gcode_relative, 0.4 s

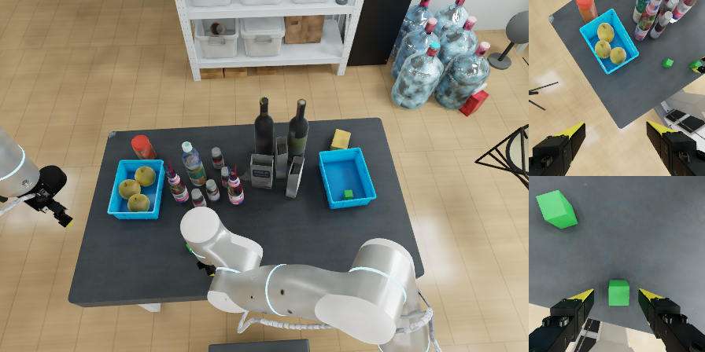R 405 110 40, 0 1 -100, 30 -95 -1, 61. L 501 547 316, 0 1 -100, -54 -84 0, 81. Camera 95 -17 1204, 50 -2 -87, -4 -100 0

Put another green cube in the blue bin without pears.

T1 G91 G1 X0.5 Y0.7 Z-5.8 A0.0 B0.0 C-0.5 S41.9
T2 G91 G1 X0.0 Y0.0 Z0.0 A0.0 B0.0 C0.0 S80.3
